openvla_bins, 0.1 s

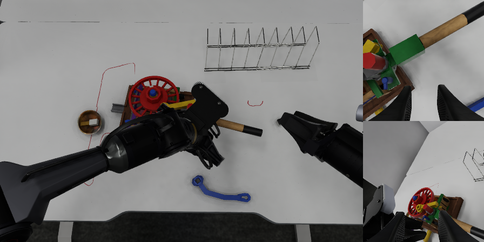R 200 -2 614, -64 -55 54, 66 -2 76, 33. L 36 27 749, 26 4 96, 70 68 -22, 25. Camera 853, -1 -42 -91

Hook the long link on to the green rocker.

128 128 128 128 128 128 85 134 137 130 130 133 140 64
